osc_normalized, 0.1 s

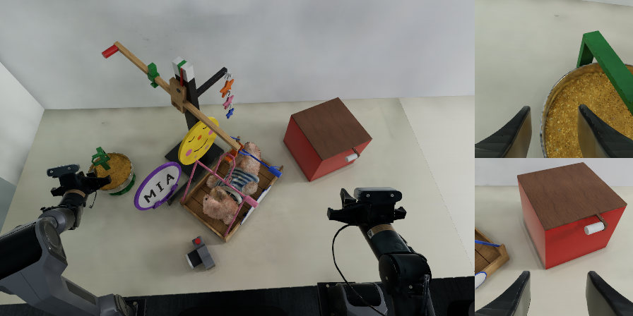R 219 -304 278, 84 -6 -54, -6 -100 1, 40. L 406 435 99, 82 13 -56, 18 -98 3, 32. Camera -3 4 895, 48 -5 -88, -7 -100 2

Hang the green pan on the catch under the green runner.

[0.000, 0.000, 0.000, 0.000, 0.000, 0.000, 0.18, -0.068, -0.021, 0.033, 0.012, -0.006, 0.053, 0.20]
